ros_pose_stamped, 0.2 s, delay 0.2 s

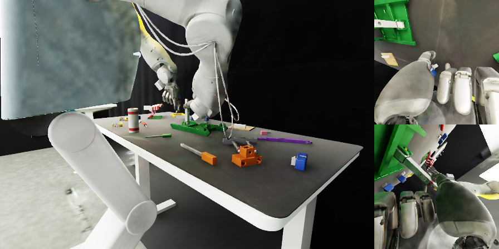R 466 29 105, -6 93 -36, -100 -7 -1, 25, tips -36 -79 201, -32 -108 200, -18 -75 101, 2 -78 93, 20 -85 82. L 528 214 68, -27 -27 -92, 60 70 -39, 44, tips -50 75 198, -50 129 199, -21 77 100, 0 79 94, 18 86 83. Camera -139 -683 200, 63 75 -19, 77 -64 0
right_pose: {position: {x: 0.4660, y: 0.0288, z: 0.1046}, orientation: {x: -0.607, y: 0.559, z: 0.410, w: 0.388}}
right_gripper: {position: 0.0249}
right_thumb: {thumb_x: -0.0363, thumb_y: -0.0788, thumb_z: 0.2011}
right_index: {index_x: -0.0319, index_y: -0.1075, index_z: 0.1998}
right_middle: {middle_x: -0.0175, middle_y: -0.0754, middle_z: 0.1015}
right_ring: {ring_x: 0.0023, ring_y: -0.0775, ring_z: 0.0935}
right_little: {little_x: 0.0200, little_y: -0.0848, little_z: 0.0817}
left_pose: {position: {x: 0.5275, y: 0.2141, z: 0.0682}, orientation: {x: -0.344, y: -0.918, z: 0.180, w: 0.082}}
left_gripper: {position: 0.0436}
left_thumb: {thumb_x: -0.0496, thumb_y: 0.0747, thumb_z: 0.1976}
left_index: {index_x: -0.0499, index_y: 0.1286, index_z: 0.1987}
left_middle: {middle_x: -0.0206, middle_y: 0.0775, middle_z: 0.1000}
left_ring: {ring_x: -0.0004, ring_y: 0.0792, ring_z: 0.0939}
left_little: {little_x: 0.0179, little_y: 0.0860, little_z: 0.0827}

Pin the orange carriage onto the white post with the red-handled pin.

right_pose: {position: {x: 0.4664, y: 0.0225, z: 0.1076}, orientation: {x: -0.608, y: 0.557, z: 0.410, w: 0.390}}
right_gripper: {position: 0.0267}
left_pose: {position: {x: 0.5274, y: 0.2140, z: 0.0683}, orientation: {x: -0.344, y: -0.918, z: 0.180, w: 0.082}}
left_gripper: {position: 0.0432}
left_index: {index_x: -0.0500, index_y: 0.1289, index_z: 0.1988}
